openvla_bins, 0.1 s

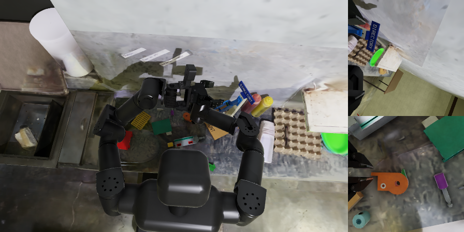R 131 26 1302, -2 34 94, 32 -89 33, 14. L 197 -97 847, 98 -8 19, 19 69 -70, 107. Camera 1284, 1 -34 -94

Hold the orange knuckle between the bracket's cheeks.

128 128 128 128 128 128 32 128 128 128 128 128 128 255
